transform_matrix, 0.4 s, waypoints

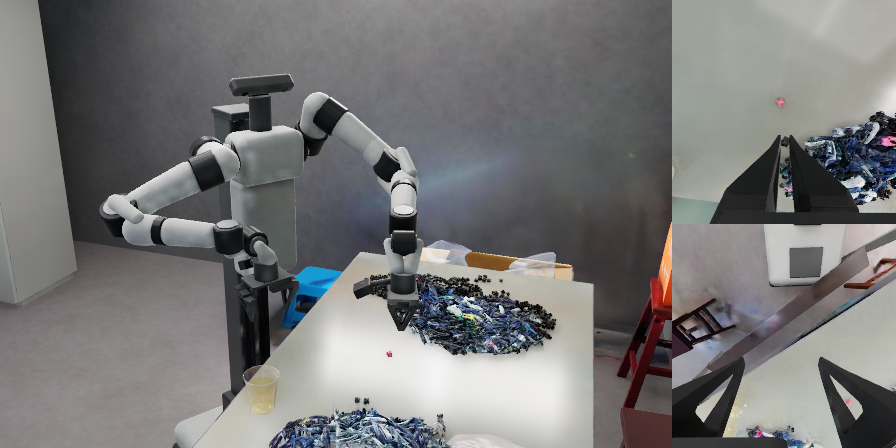R 346 -176 81, -3 4 -100, 4 100 4, 89. L 577 35 78, 0 0 -100, -78 63 0, 10. Base. Camera 1566 -863 806, -76 55 -34, 59 81 0
right matrix: -0.999 0.040 -0.026 0.346 0.039 0.998 0.044 -0.176 0.028 0.043 -0.999 0.081; gripper: 0.089
left matrix: -0.626 -0.780 0.000 0.577 -0.780 0.626 0.001 0.035 -0.001 0.001 -1.000 0.078; gripper: 0.010
base: 0.000 0.000 0.000

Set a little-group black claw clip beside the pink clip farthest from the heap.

left matrix: -0.603 -0.798 -0.006 0.579 -0.798 0.603 0.007 0.033 -0.002 0.009 -1.000 0.029; gripper: 0.005
